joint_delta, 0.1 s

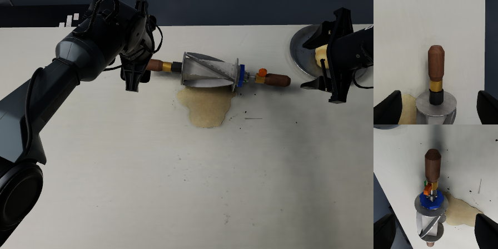R joints 8 111 -86 31 50 76, 465 -221 161, 40 37 -84, -92 12 -38, 74. L joints -16 124 -108 11 50 -111, 514 105 143, 51 -4 -86, 85 -14 51, 73. Camera 66 22 640, 49 -1 -87, -1 -100 0

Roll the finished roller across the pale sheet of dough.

done
